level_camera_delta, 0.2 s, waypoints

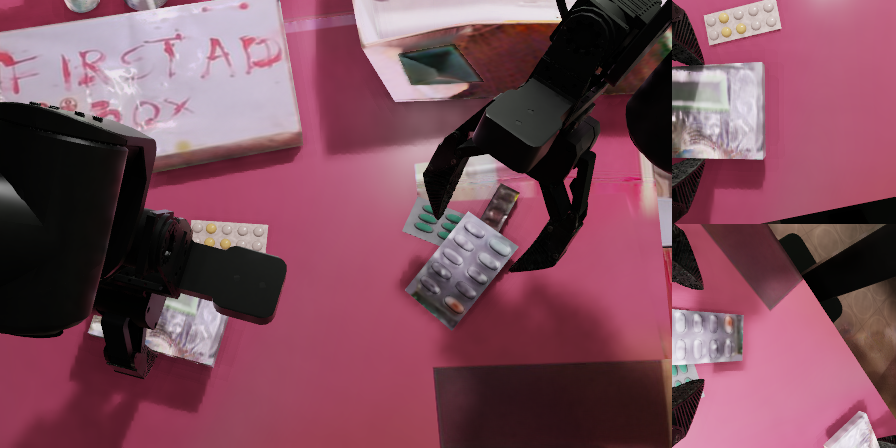R 124 794 244, -31 84 -46, -77 6 63, 80. L -165 828 192, 0 100 0, -25 0 -97, 79. Camera 856, 0 95 32, 100 0 0

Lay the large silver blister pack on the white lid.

R500500500500500500499 L500498501500500500494
